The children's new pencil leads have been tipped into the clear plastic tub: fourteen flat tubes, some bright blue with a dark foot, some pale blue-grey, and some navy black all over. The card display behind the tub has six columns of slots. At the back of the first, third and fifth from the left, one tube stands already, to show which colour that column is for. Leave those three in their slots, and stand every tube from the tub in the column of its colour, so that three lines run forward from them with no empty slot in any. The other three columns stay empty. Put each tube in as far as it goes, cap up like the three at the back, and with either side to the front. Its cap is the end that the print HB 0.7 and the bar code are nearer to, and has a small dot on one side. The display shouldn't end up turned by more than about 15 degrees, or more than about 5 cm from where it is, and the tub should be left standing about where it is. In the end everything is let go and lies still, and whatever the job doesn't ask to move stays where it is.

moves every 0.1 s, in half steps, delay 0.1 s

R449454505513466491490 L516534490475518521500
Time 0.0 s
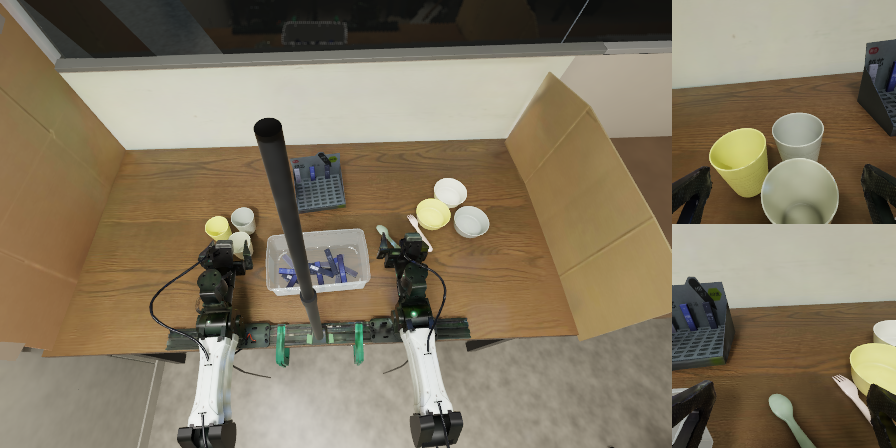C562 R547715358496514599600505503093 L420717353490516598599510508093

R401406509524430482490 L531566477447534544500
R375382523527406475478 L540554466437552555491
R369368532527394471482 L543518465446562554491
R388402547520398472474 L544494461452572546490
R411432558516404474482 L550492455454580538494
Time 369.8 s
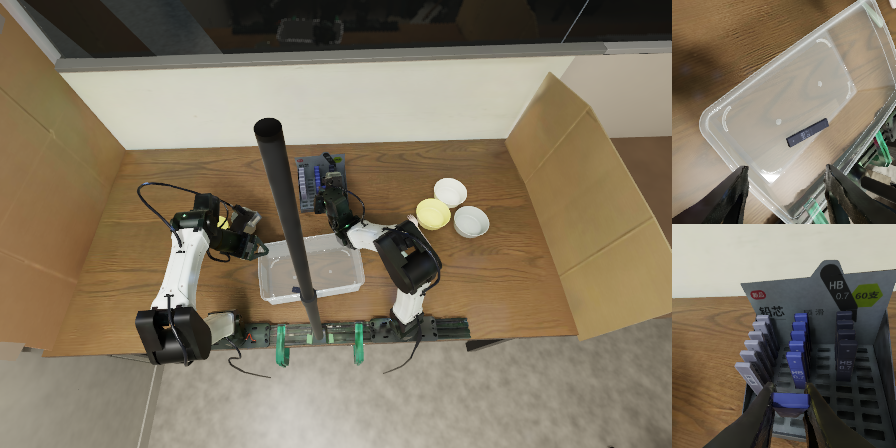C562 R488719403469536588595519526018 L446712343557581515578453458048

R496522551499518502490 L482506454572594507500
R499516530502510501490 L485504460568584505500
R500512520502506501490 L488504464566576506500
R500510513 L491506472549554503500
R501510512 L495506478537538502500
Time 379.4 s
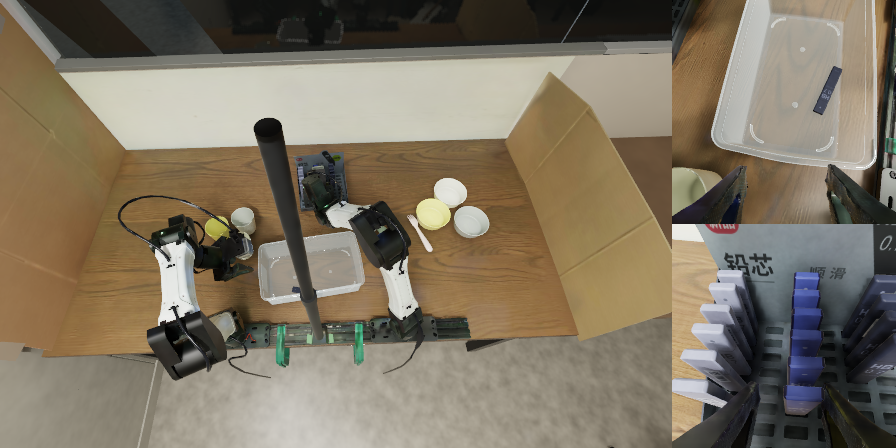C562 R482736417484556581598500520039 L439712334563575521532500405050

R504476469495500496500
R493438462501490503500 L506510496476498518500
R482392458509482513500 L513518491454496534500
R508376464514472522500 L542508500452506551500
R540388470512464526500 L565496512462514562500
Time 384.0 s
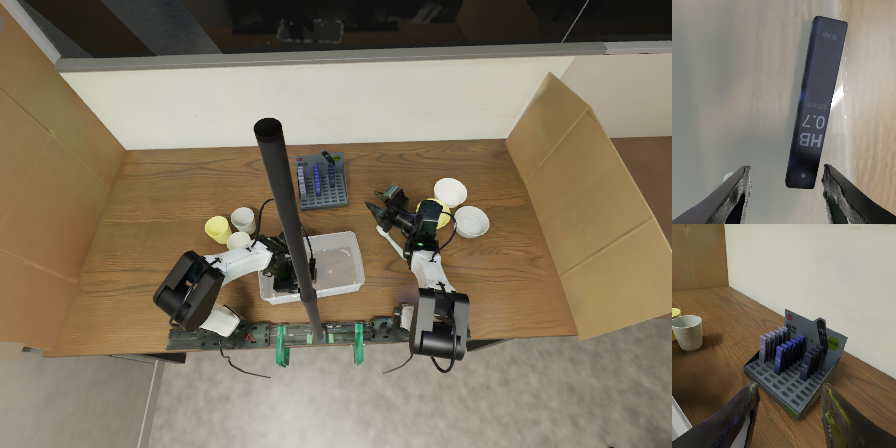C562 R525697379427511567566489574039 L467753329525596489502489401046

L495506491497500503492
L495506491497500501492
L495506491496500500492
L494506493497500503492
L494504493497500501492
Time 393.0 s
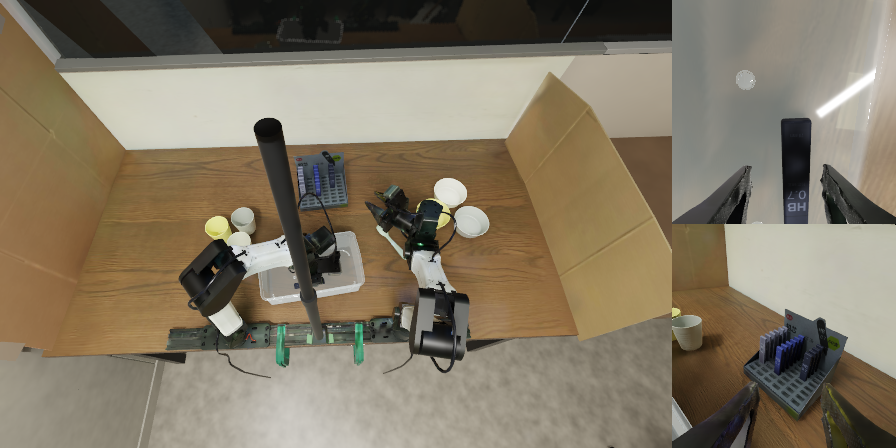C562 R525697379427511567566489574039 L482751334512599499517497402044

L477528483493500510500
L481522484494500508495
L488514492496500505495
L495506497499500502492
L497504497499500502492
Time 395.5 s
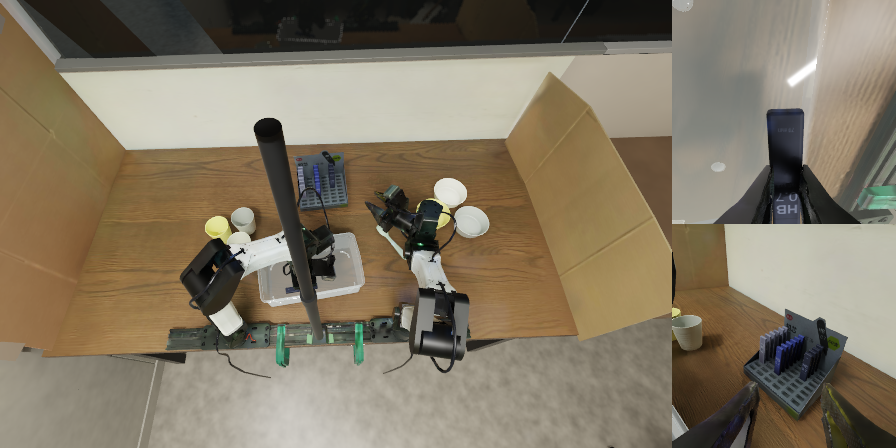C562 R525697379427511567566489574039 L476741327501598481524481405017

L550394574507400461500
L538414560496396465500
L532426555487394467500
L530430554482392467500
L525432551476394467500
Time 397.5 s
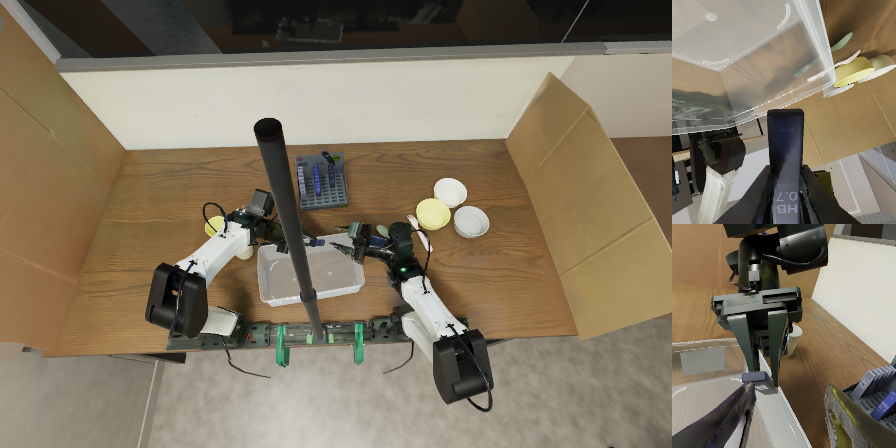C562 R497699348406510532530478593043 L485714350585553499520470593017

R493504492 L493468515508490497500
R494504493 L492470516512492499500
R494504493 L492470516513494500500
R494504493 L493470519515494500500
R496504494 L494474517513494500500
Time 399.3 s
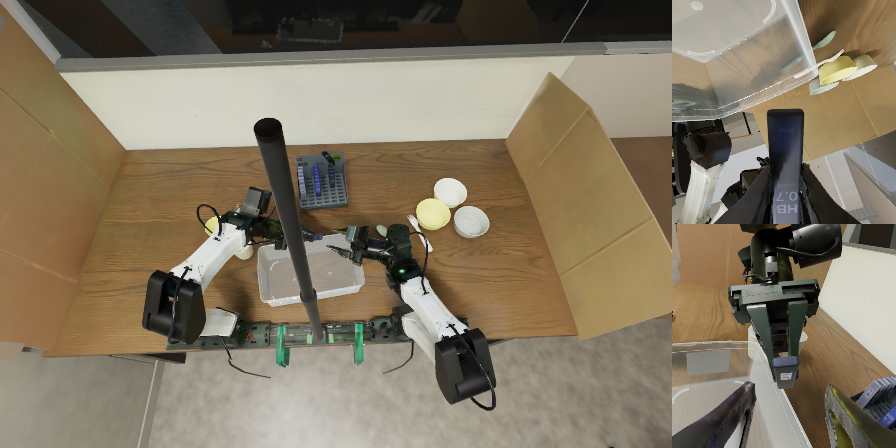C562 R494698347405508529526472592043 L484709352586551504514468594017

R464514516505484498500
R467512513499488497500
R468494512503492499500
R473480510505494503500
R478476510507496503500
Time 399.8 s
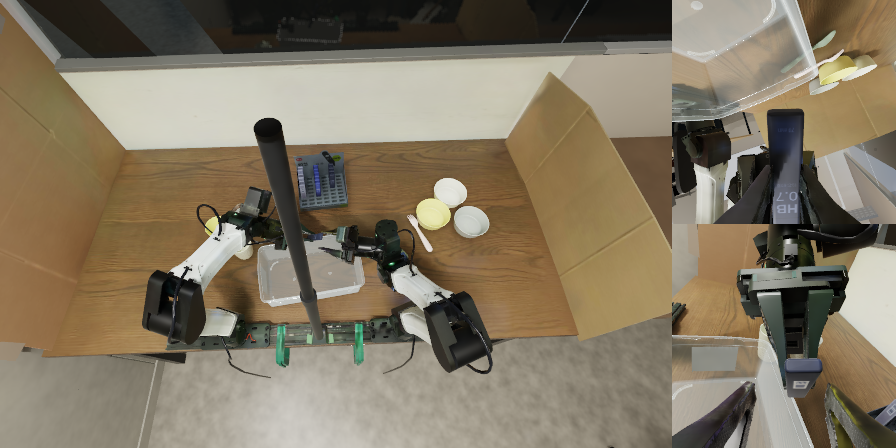C562 R488704347402510520516472595043 L484709352586551504514468594017

R486476511507498503500
R491474514507500503500
R493472515507502503500
R495472515507502503500
R495474515507502503500
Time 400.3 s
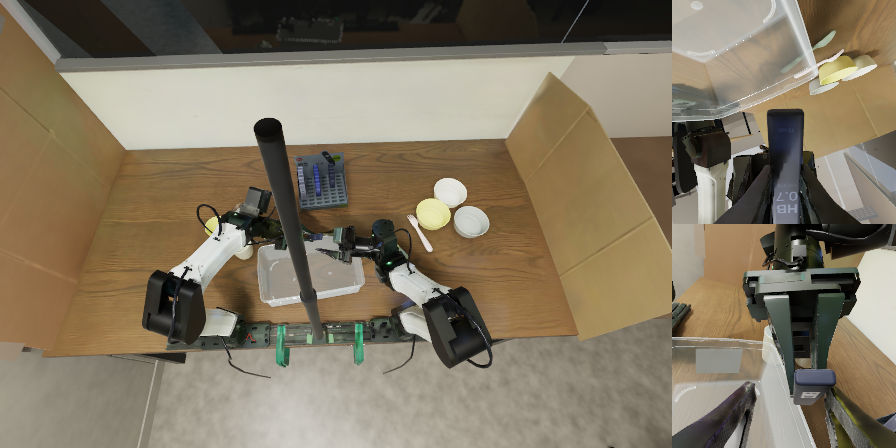C562 R486705347402510518514472595043 L484709352586551504514468594017

R495472515507502503500
R497480512505502503491
R498490508504500502491
R498496504502500501482
R499500502500500500482
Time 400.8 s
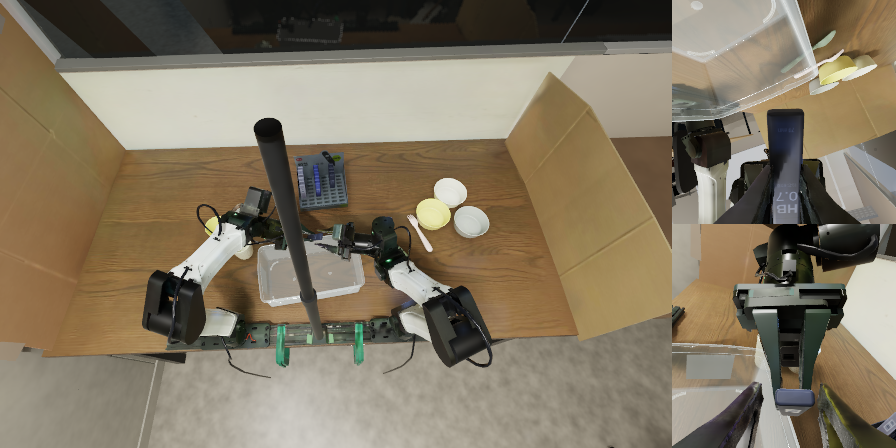C562 R486701348402508519515470594032 L484709352586551504514468594017

R500498500500500500482
R501498498500500500486
R501498498500500500487
R501498498500500500492
R501498498500500500492
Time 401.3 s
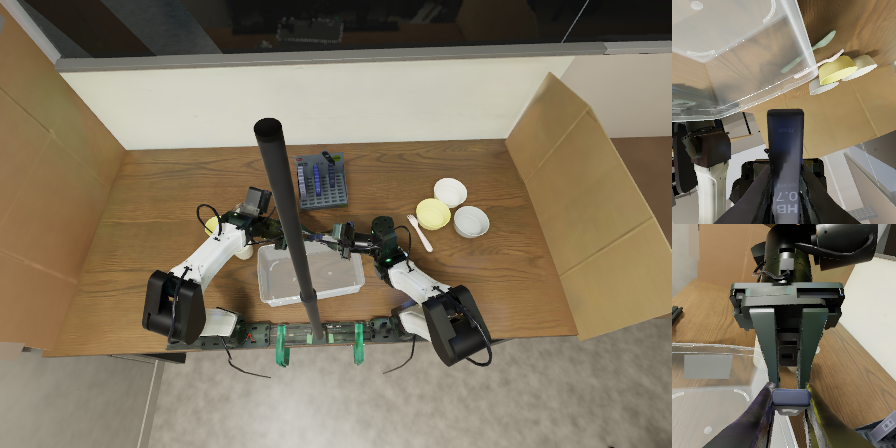C562 R486701349402508519516469594018 L484709352586551504514468594017

R501498498500500500492
hold
hold
hold
L500502500500500500523
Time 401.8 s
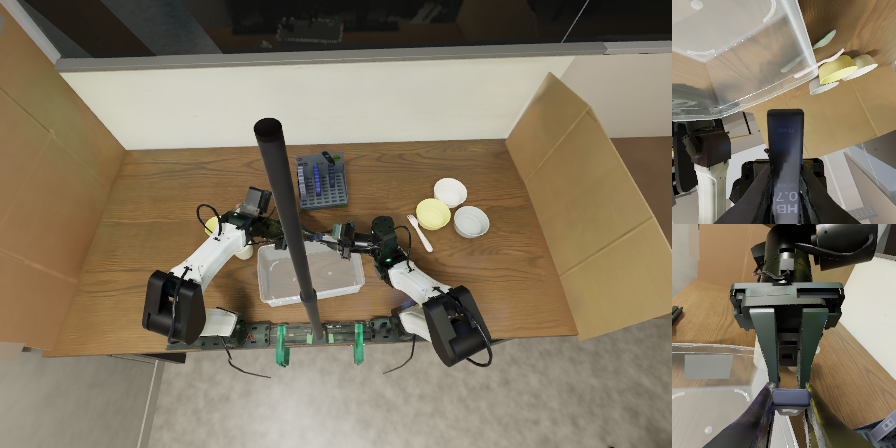C562 R486701349402509519516470594018 L484709352586551504514468594017

L500502500500500500523
L500502500500500500512
hold
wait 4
L481498489511510505500
L463496481523520508500
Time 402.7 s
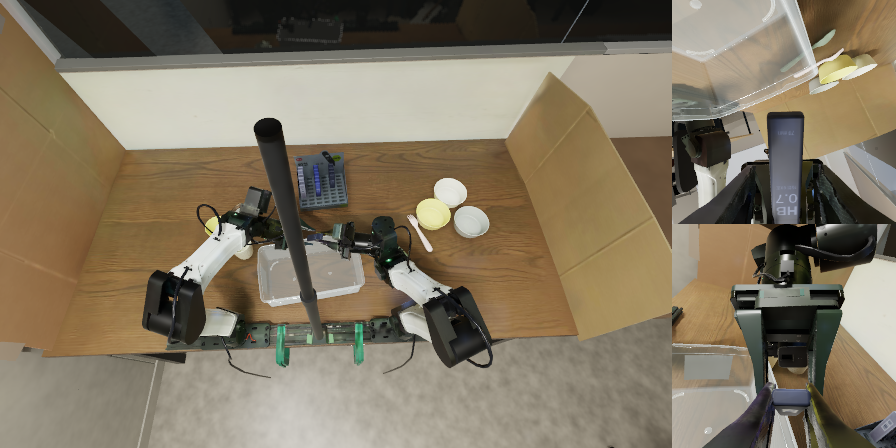C562 R486701349402508519516469594018 L484709352586551504514468594039

L445492490554532512500
L438486505585542511500
R505508551482526501490 L436490505601550516500
R510516602464554501490 L434496500605556520500
R518522647450574503490 L436500495605560525505
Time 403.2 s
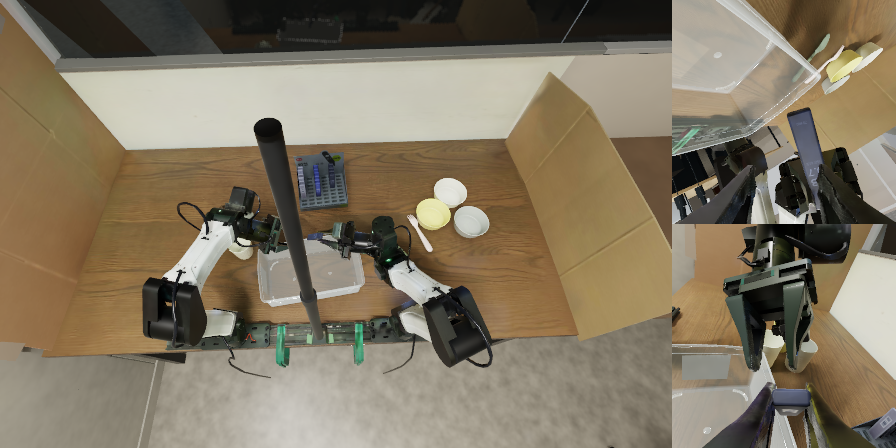C562 R486702351403509524520472594018 L472710350582557506533444576039

R524522668445584505490 L437504493606562527505
R533528672446590508490 L439504489605566531500
R541532669450592512490 L439508485602568532500
R550536658456592515490 L441510479599572535500
R557540648459590516490 L444510478599574535500
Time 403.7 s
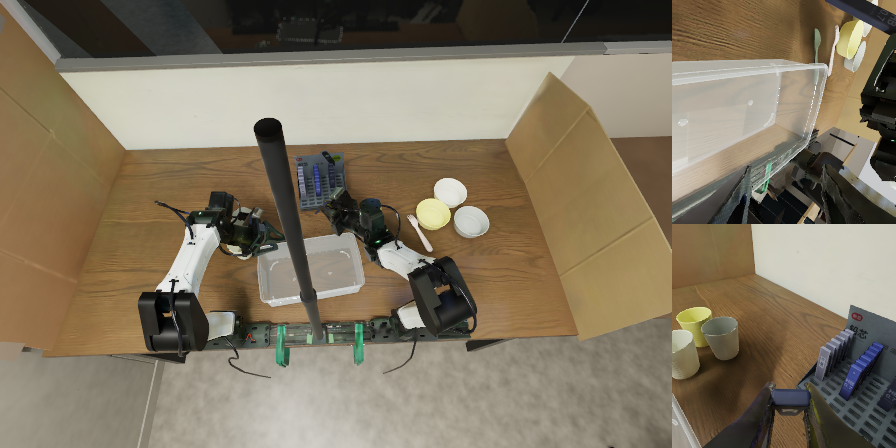C562 R489706378422521559560497580018 L461710348578562512558423526044

R560542632467586518490 L446510473596576536500
R560540623475584517490 L448510469593578537500
R556544608479576517490 L452512465589580537506
R551542599484570515490 L454512461586582538506
R535544587488554512490 L458514458582584536500
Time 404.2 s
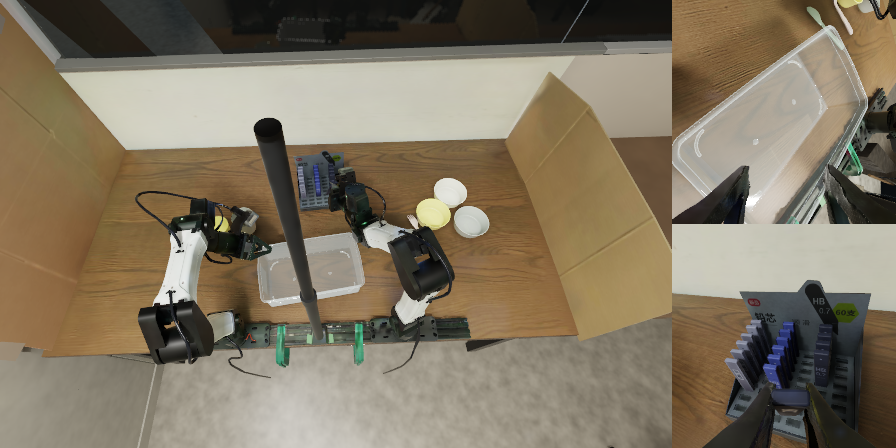C562 R498715406462532586592516535018 L449711343571569518567443452048

R517544578493540510490 L460514457580584537500
R505544560495524506490 L464514459573578534500
R501544545495516502490 L468514459565570530500
R498532528497510501490 L476514467546554524500
R498526519499506502490 L482514472532538517500
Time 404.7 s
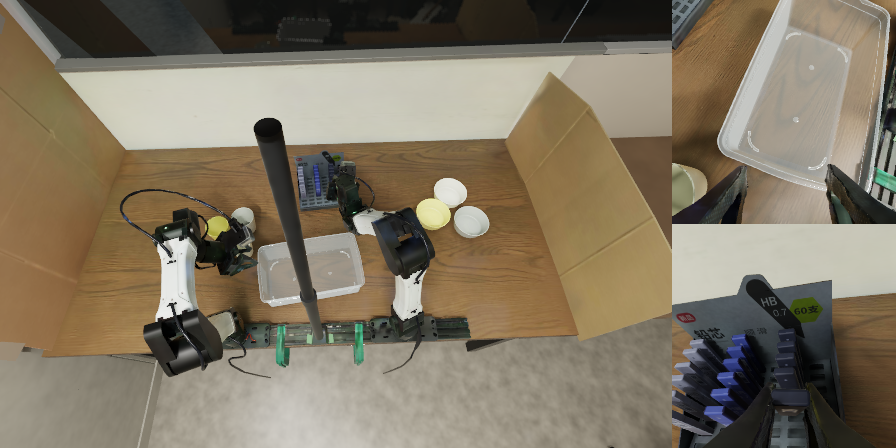C562 R500724418478536591597520515018 L441711337565573522544488411050

R499524511 L490514478517524510500
R498526508 L498514481506514505500
R500528504 L501514483499508502500
R499530502 L503514484496504500500
R501532498 L503512484494504499500
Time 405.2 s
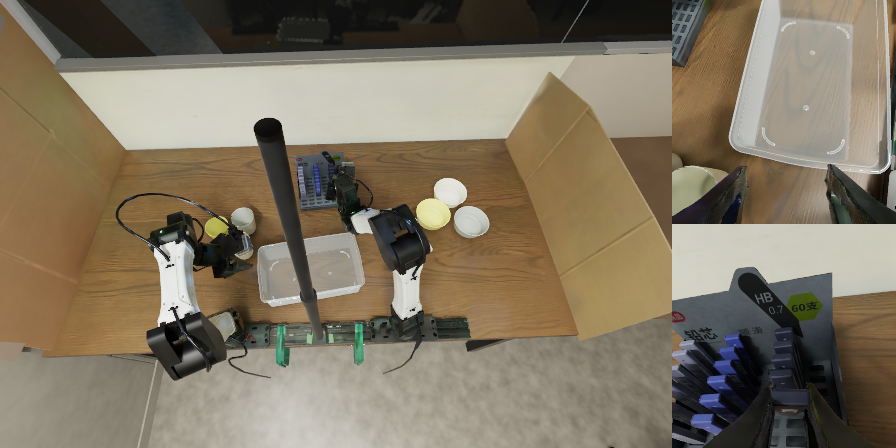C562 R500726420479535591597521514018 L439711336562574524533502406050

R503536495 L504512482494502499500
R502536492 L503510488
R502540490 L502506492
R503542488494502499490 L502502496
R505542489494502499490
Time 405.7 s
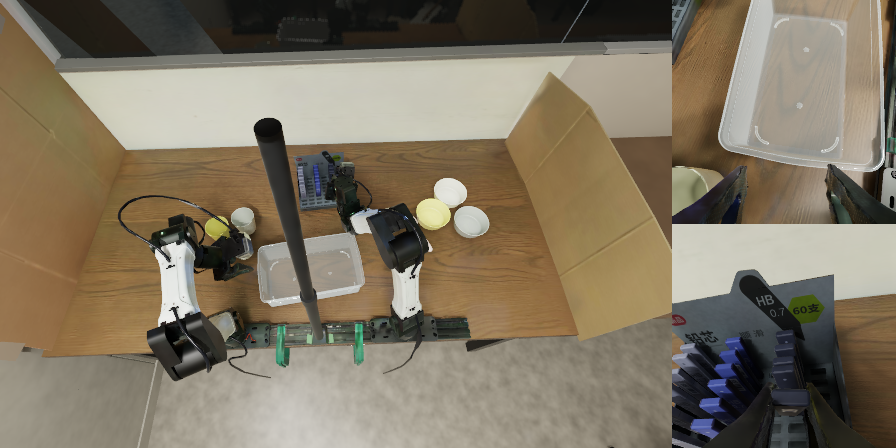C562 R499726421479533592597521515018 L439712334563575521532500405050

R505540489494502499490
R505540489492502498490
R505540489492502498490
R505538489492502498490
R504532491495502497490
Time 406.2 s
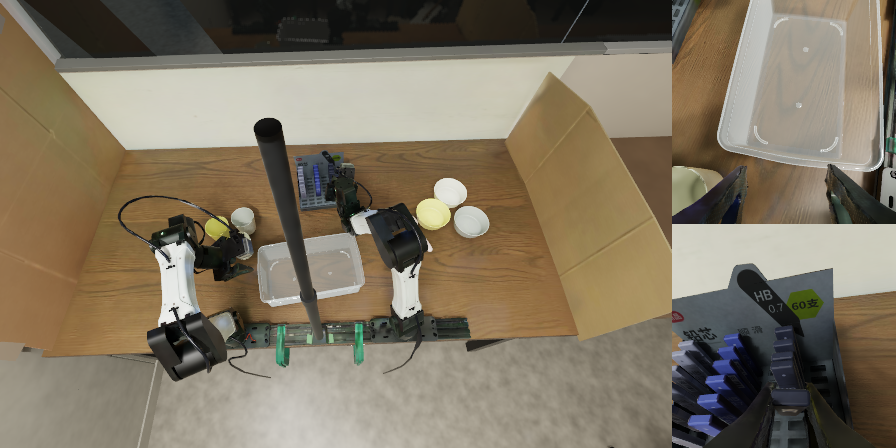C562 R500728420479534592597522514018 L439712334563575521532500405050

R503518495
R502508496
R501508498
R503508499
R501506498
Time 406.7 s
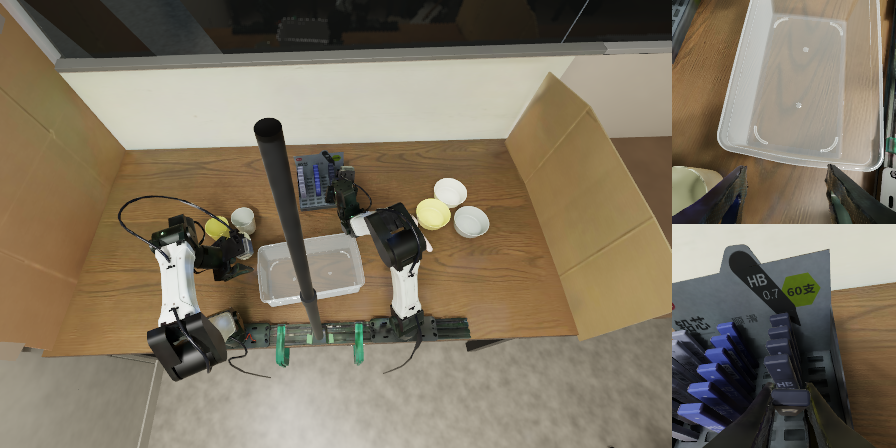C562 R500730420480535591597521513018 L439712334563575521532500405050

R501506498
R503506499
R501506498
R501506498
R501506498
R501506498
R501506498
R501506498
R501500498
R501496498498498499490
R502496492
R501496487
R502498486
R501498487
R505496494500500496490
R510494498500502491490
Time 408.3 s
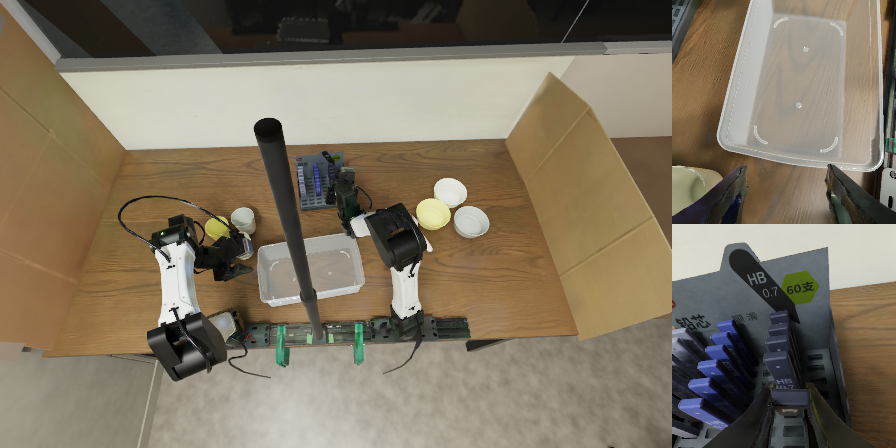C562 R500730419480535592597521513018 L439712334563575521532500405050

R516492499502504486490
R520490500504506482490
R522490499505506480490
R526492501504506478490
R516498499501502483490
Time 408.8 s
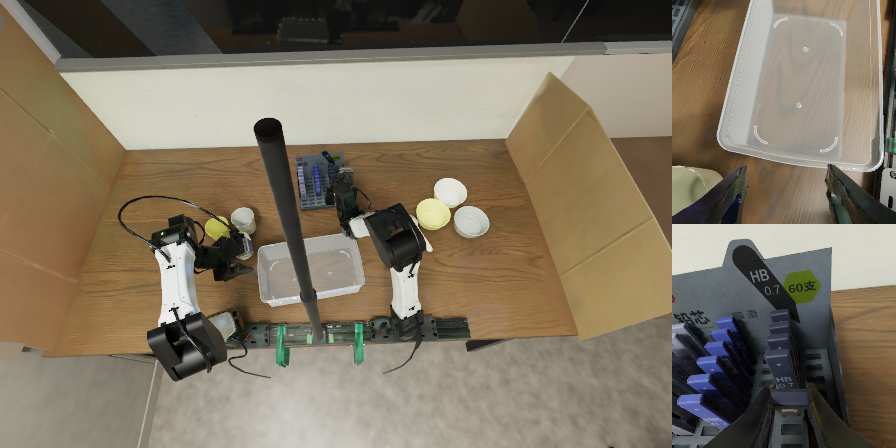C562 R500731418482535592598516513018 L439712334563575521532500405050

R503498499502496490490
R504494502503496495490
R505494503503498495490
R504494502
R504494502
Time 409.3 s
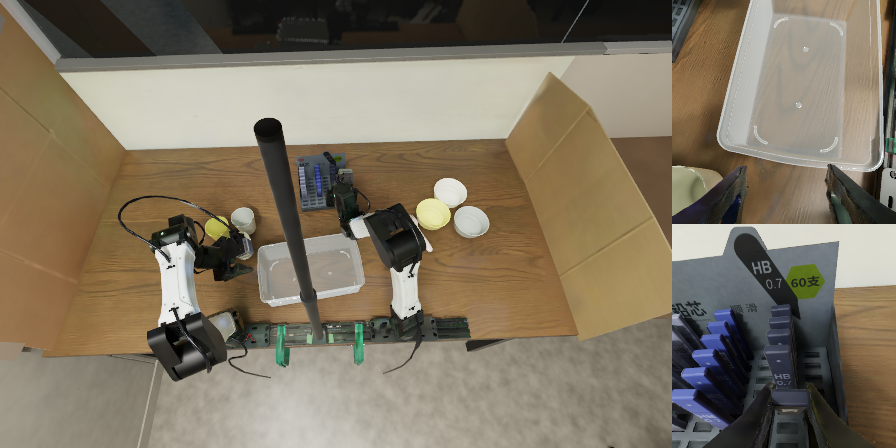C562 R501732418483536592598512514018 L439712334563575521532500405050

R505494503
R505494503
R504494502
R502494501
R502494501
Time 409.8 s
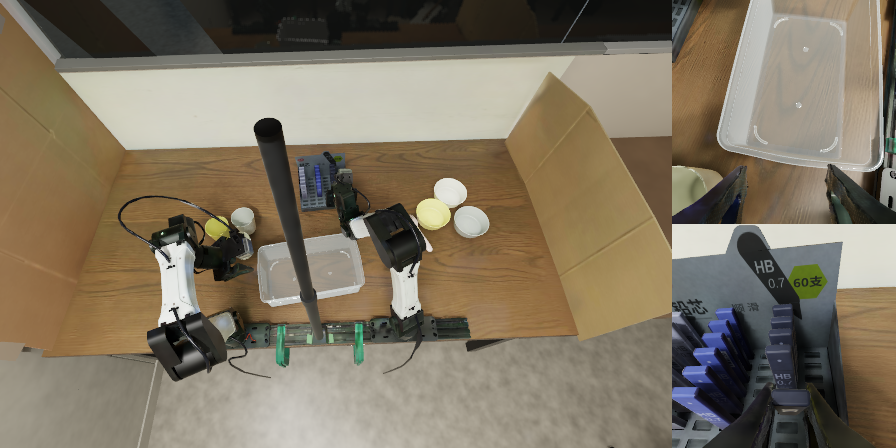C562 R500732418482536592598511515018 L439712334563575521532500405050

R504494502
R504494502
R504494502
R504494502
R503506503496502498490
R503518503492504494490
R498518508485502491490
R494514513480500486490
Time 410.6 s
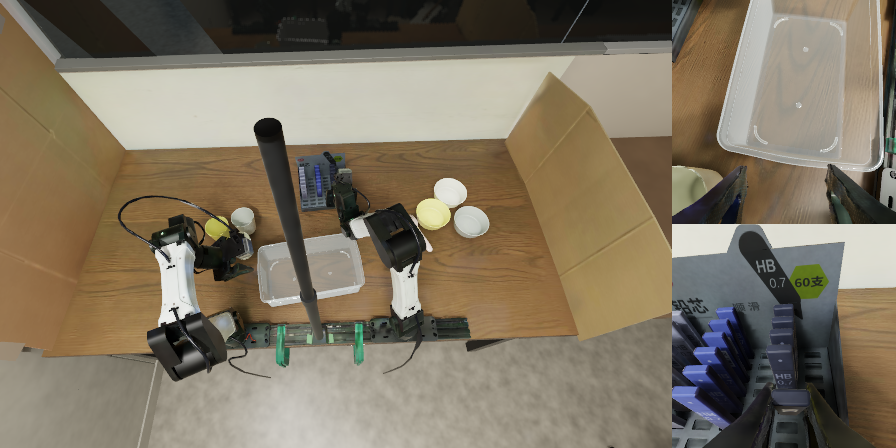C562 R500732418482537591598510515018 L439712334563575521532500405050

R491516514477500483490
R491516515477502483490
R489514515481502484490
R487510518486504487490
R485496522495502496490
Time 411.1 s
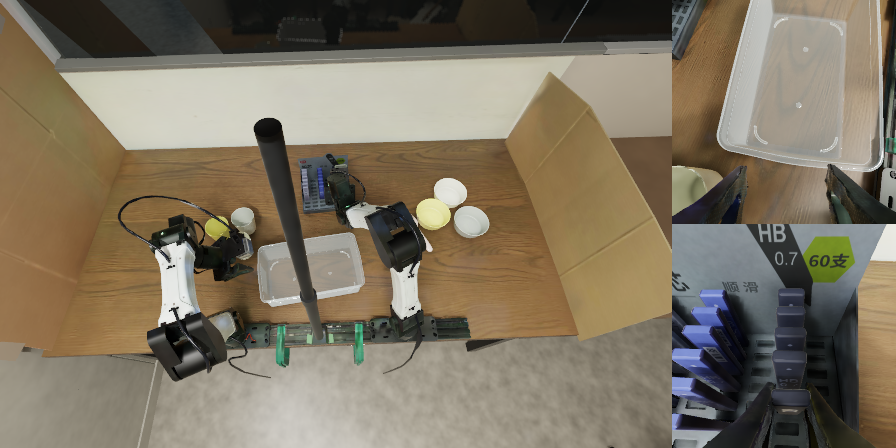C562 R500736419488555583599501514018 L439712334563575521532500405050

R486498520
R487498518
R487496518504502502490
R488496516
R489496515
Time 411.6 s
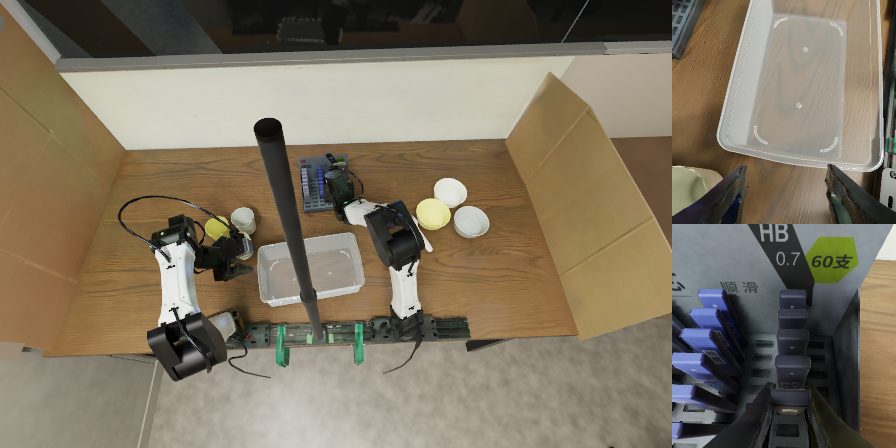C562 R500736420490556582599499513018 L439712334563575521532500405050

R489496515
R489496515
R488496512
R490496507
R492498503
R493498501
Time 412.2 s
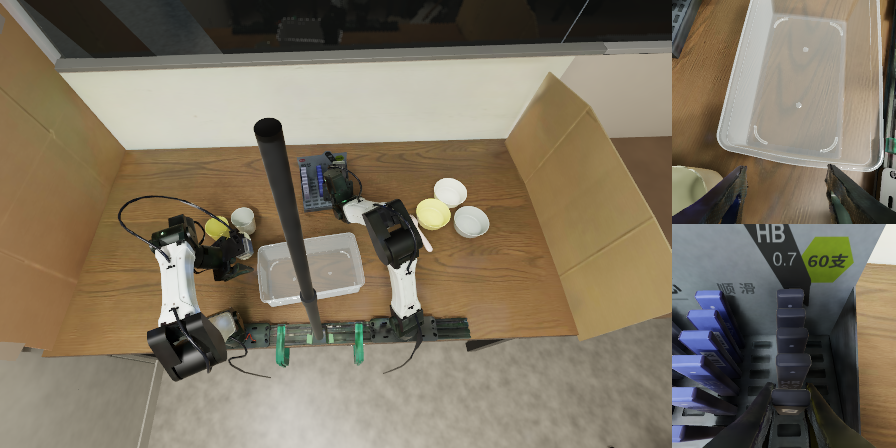C562 R500736422491556583599498512018 L439712334563575521532500405050

R493496501
R494498499
R494498499
R494498499
R494498499
R494498499
R494498499
R496498500
R496498498
R498498499
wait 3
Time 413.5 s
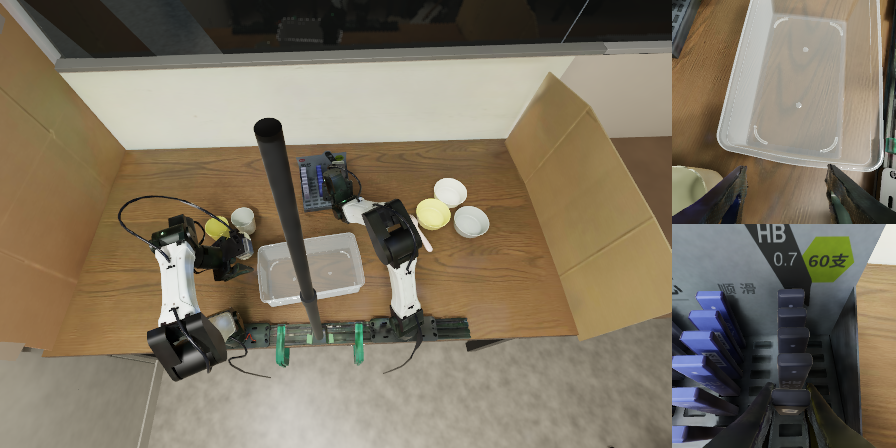C562 R499736422491555583599498512018 L439712334563575521532500405050

hold
R498498499500500500522
R498498499500500500522
R500498500500500500515
R507496503
R509496504
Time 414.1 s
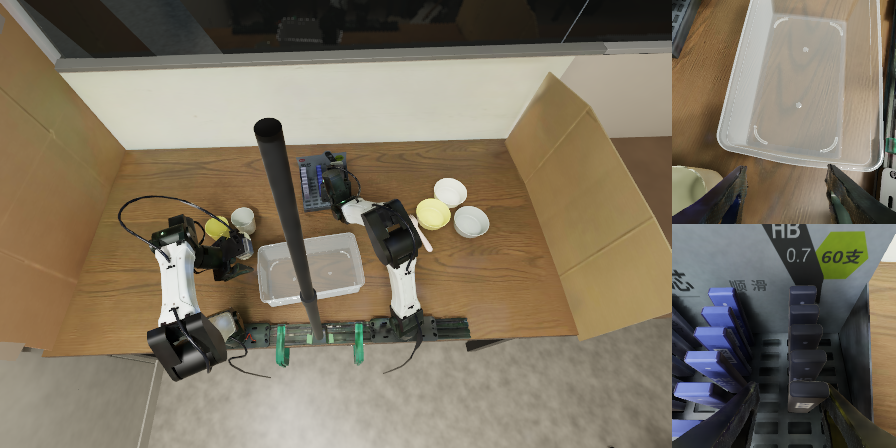C562 R497736421489556582599500514039 L439712334563575521532500405050

R509496504
R513490491499504497500
R516482479495504496500
R503454466498496499500
R487414461506488505500
R491382458517470517500
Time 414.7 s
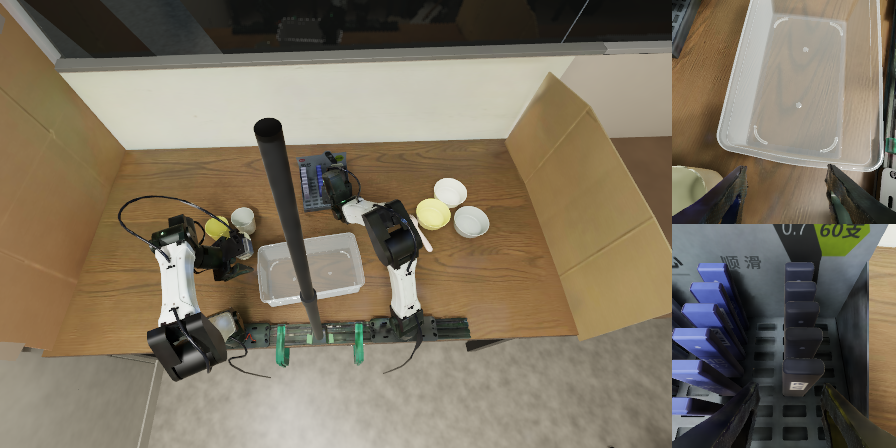C562 R499736419490560580599498514039 L439712334563575521532500405050

R500380453519456522500
R526396444521444521500
R555406439524442520500
R562412419531436514500
R555412400539430511500
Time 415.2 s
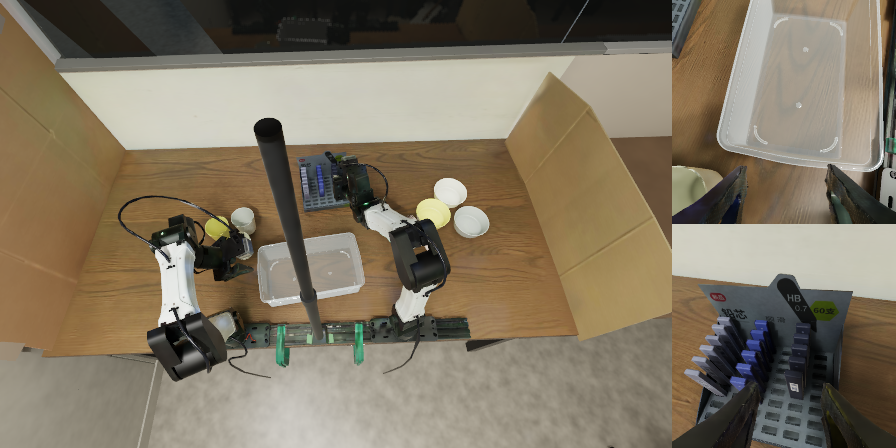C562 R505715412463544582593510536039 L439712334563575521532500405050

R548418377546428506500
R545426360550428501500
R540448356548438496500
R539464359545448492500
R531488385533464491500
